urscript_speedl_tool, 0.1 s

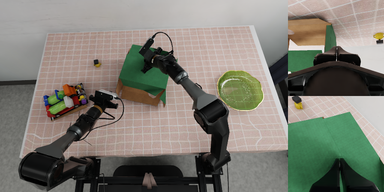R -5 758 508, -37 73 57, 60 -28 75, 0. L -190 813 338, 28 54 79, -94 -1 34, 0. Camera 915, -2 93 37, 100 2 0

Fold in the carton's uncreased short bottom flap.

speedl(in_tool([-0.003, -0.002, 0.002, 0.02, 0.04, 0.03]), a=5) # right
rq_move(255) # right
speedl(in_tool([0.028, -0.023, 0.076, 0.02, 0.09, 0.04]), a=5) # left
rq_move(255) # left
